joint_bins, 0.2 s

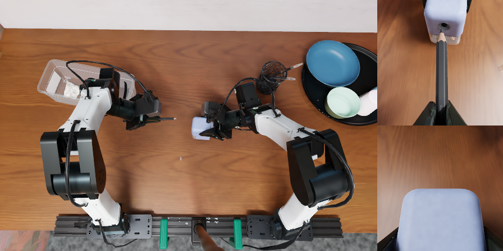R joints 19 107 57 -17 -49 -53, 319 -14 69, 2 79 -61, 99 -10 -9, 57. L joints 2 108 72 -60 48 91, 324 143 112, -1 -73 -68, -100 -3 4, 7. Camera 32 43 895, 33 0 -94, 1 -100 1

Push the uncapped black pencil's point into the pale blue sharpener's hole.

129 136 123 132 126 120 43 125 129 110 146 127 122 0
